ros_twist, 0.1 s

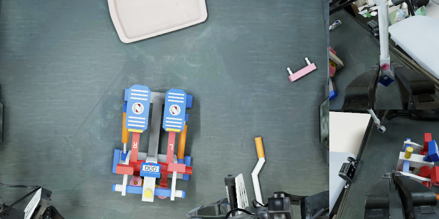R -181 -60 156, -13 90 -42, 99 14 0, 0. L -239 194 88, -45 -81 -37, -81 55 -22, 15. Camera 3 6 871, 3 -2 -100, 0 -100 2

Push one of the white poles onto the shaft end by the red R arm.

right_twist: {linear: {x: 0.055, y: -0.059, z: -0.033}, angular: {x: 0.22, y: 0.10, z: -0.51}}
right_gripper: {position: 0.000}
left_twist: {linear: {x: 0.088, y: -0.064, z: 0.012}, angular: {x: -0.52, y: -0.36, z: 0.33}}
left_gripper: {position: 0.000}
